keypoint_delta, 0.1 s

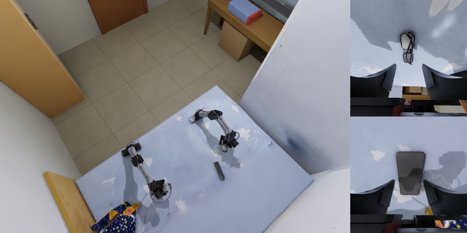R -148 1995 201, 36 93 7, 14 2 -99, 87. L 524 1977 675, -2 100 2, -95 -2 31, 77. Camera 2039, 0 90 43, 100 0 0

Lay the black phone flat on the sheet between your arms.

R492515499502502501504498492 L500534495506501496497499497
